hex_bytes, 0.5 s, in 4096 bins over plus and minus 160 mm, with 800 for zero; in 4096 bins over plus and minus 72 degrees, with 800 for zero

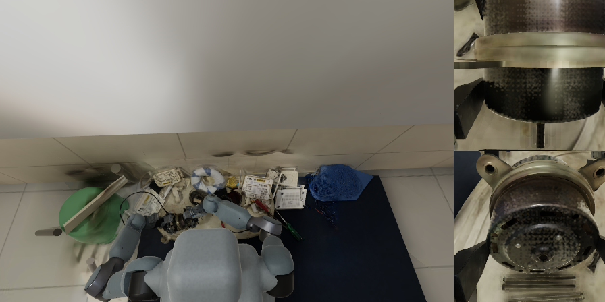R -254 1482 252, -59 79 -16, -35 -7 93, 93. L -297 1506 239, 66 74 11, 27 -10 -96, 92. Camera 1548, 1 89 45, 100 -1 0

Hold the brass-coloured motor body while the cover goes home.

7E880085D8007FF8032118027F9801800800800418
